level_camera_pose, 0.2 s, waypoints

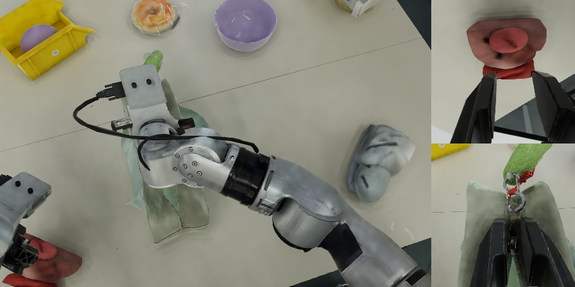R -104 538 320, -23 59 77, 96 0 28, 12. L -272 565 96, 0 100 -1, 89 -1 -45, 30. Camera 695, 0 90 43, 100 0 0
R474634330477559577596500528012 L432641274500600499589499455030

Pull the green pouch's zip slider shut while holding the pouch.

R475634329465559573591501543000
